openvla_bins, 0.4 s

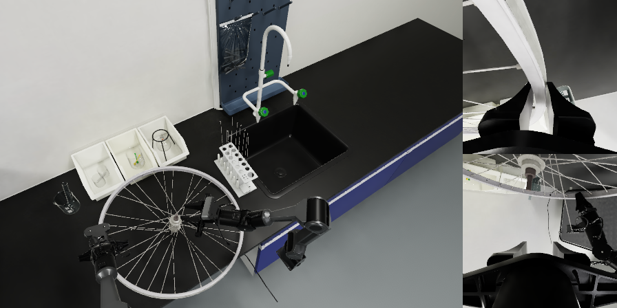R -165 211 1106, -98 -12 15, -18 81 -56, 41. L -476 349 1126, -40 12 91, -88 23 -42, 14. Camera 1235, 0 -62 -79

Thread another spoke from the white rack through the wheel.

160 104 148 129 141 149 84 128 128 128 128 128 128 27
